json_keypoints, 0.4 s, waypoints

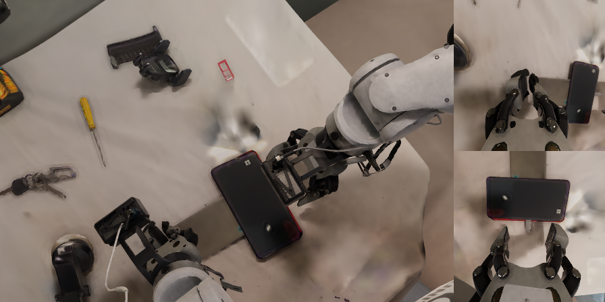R 334 -69 28, 4 56 -83, 100 -7 0, 78. L 376 143 33, 62 -11 -77, 5 -98 18, 0. Camera 211 134 955, 23 -15 -96, -56 -83 0
{"right": {"points": [328.8, -135.7, 126.9, 284.8, -65.2, 27.3, 382.9, -71.9, 27.8]}, "left": {"points": [300.8, 156.0, 126.1, 376.0, 133.0, 34.9, 375.1, 152.7, 31.4]}}

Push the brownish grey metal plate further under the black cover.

{"right": {"points": [327.5, -132.8, 114.5, 282.8, -62.4, 14.8, 382.5, -69.3, 15.3]}, "left": {"points": [299.8, 151.3, 108.9, 374.9, 128.2, 17.7, 374.0, 147.9, 14.1]}}
